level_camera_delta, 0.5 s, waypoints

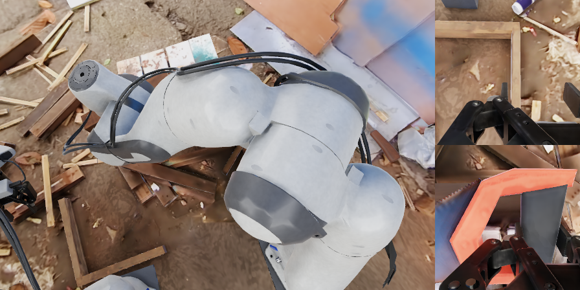R -228 845 327, 9 100 5, -96 10 -27, 40. L -570 900 87, 20 84 -50, -93 0 -37, 65. Camera 1187, 0 95 32, 100 0 0

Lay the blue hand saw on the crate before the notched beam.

R499502501500500501467 L500500500500500500501
